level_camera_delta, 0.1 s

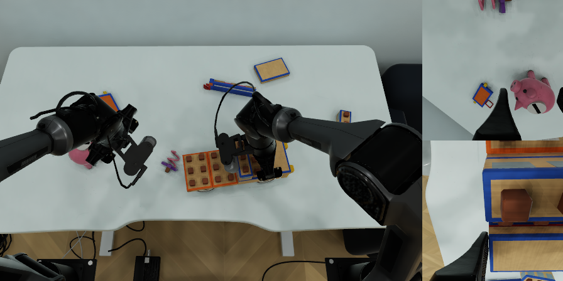R 140 748 288, 26 97 3, -15 1 99, 99. L -202 683 297, -7 97 22, -55 15 -82, 58. Camera 854, 1 92 40, 100 -1 0

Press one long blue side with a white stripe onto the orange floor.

R488457503500502503501 L500500500500500500501
